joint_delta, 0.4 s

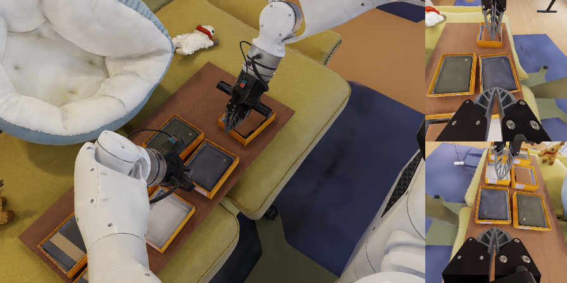R joints 6 -37 -41 -82 49 -8 46, 443 -171 94, 5 58 -81, 100 4 9, 0. L joints 19 -58 3 -69 -36 15 -58, 455 -5 94, -11 -58 -81, -99 13 4, 0. Camera 114 362 974, 32 -45 -83, -81 -59 0

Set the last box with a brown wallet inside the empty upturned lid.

R489546493566492413550500 L529428463521516538529500
